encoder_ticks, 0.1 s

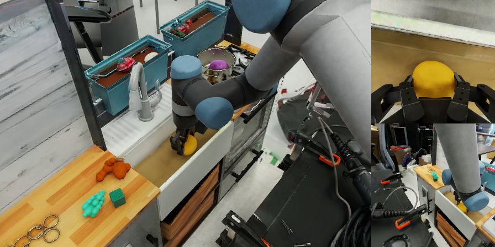R joints -197 -25 91 -155 -90 149, 659 -63 48, 0 1 -100, -23 97 1, 54. Camera 225 398 807, 47 -50 -72, -73 -69 0
-197,1759,3079,286,1025,3747,54

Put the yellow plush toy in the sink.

-199,1770,3073,279,1025,3746,14
